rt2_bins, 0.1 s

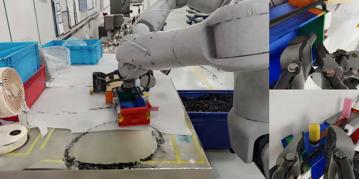R 380 -64 58, -11 69 -71, -14 70 70, 28. L 467 -30 80, 13 -74 -67, 12 -66 75, 0. Camera 447 791 400, -2 -93 -38, -100 2 0

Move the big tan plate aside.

0 128 126 129 128 128 128 195 128 128 128 128 128 128 255
